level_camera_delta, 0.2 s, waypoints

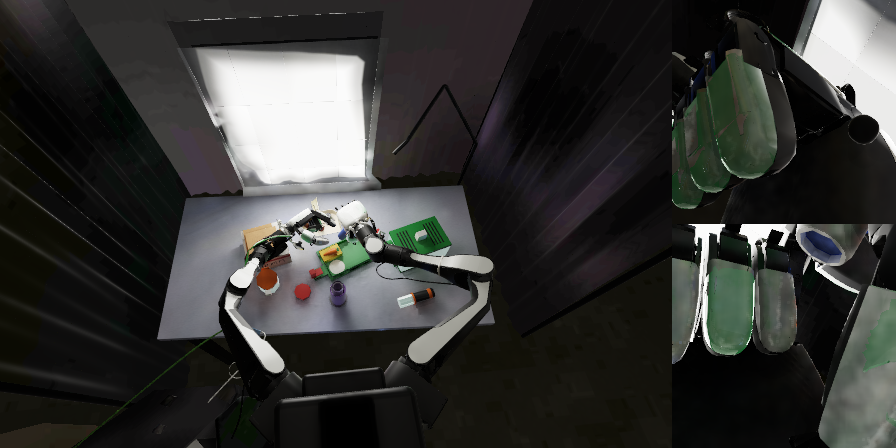R 14 1109 634, -61 79 -2, 32 21 -92, 29, tips 47 99 69, 48 44 73, 23 73 8, 36 71 -7, 49 71 -22. L -53 1137 638, 92 -21 -33, 33 -1 94, 53, tips 26 -112 78, 26 -33 81, 18 -73 13, 35 -70 1, 50 -70 -13. Camera 1280, -2 86 51, 100 2 0

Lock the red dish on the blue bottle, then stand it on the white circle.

R495493494501499502471 L499499500500500500505t500501500i500498500
